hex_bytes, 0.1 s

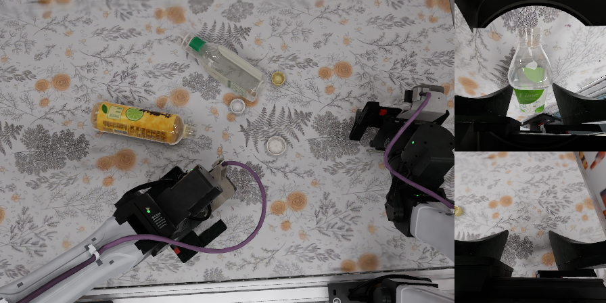R 325 736 217, 8 44 89, 99 2 -10, 94. L -97 759 1, 15 98 12, 62 0 -78, 94. Camera 777, 1 98 19, 100 -1 0

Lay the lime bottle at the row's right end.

8008008008008008000007FC7FE7F780180A801121
